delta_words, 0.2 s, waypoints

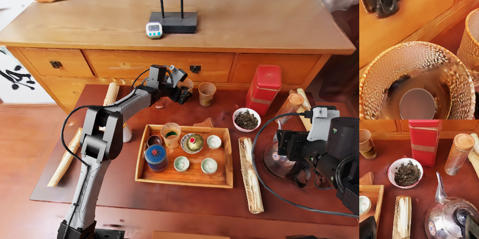R 298 447 249, 5 59 81, 100 0 -7, 79. L -4 642 606, 64 54 55, 66 -2 -75, 97. Camera 698, -2 83 56, 100 3 0

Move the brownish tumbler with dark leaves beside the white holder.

R away 1 tipaway 0 open 1 L right 4 down 6 away 6 ccw 1 open 1
